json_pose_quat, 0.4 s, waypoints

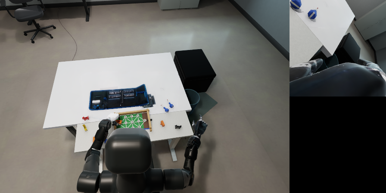R 451 -499 139, 92 13 -36, 37 -56 75, 60, tips -34 77 169, -36 154 179, -33 94 115, -52 94 112, -70 99 108. L 476 134 51, -4 -33 -94, 99 -16 1, 26, tips 3 90 164, 5 140 177, 14 99 111, 32 102 111, 50 107 111. Camera -87 -48 1237, 57 -3 -82, -3 -100 2
{"right": {"position": [0.451, -0.499, 0.139], "rotation": [0.216, 0.710, 0.419, 0.522], "gripper": 0.060, "thumb": [-0.034, 0.077, 0.169], "index": [-0.036, 0.154, 0.179], "middle": [-0.033, 0.094, 0.115], "ring": [-0.052, 0.094, 0.112], "little": [-0.070, 0.099, 0.108]}, "left": {"position": [0.476, 0.134, 0.051], "rotation": [0.114, 0.751, 0.639, -0.125], "gripper": 0.026, "thumb": [0.003, 0.090, 0.164], "index": [0.005, 0.140, 0.177], "middle": [0.014, 0.099, 0.111], "ring": [0.032, 0.102, 0.111], "little": [0.050, 0.107, 0.111]}}

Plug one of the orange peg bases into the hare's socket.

{"right": {"rotation": [0.218, 0.708, 0.420, 0.524], "gripper": 0.065, "thumb": [-0.034, 0.078, 0.169]}, "left": {"position": [0.472, 0.135, 0.044], "rotation": [0.111, 0.751, 0.638, -0.127], "gripper": 0.017, "little": [0.050, 0.107, 0.110]}}
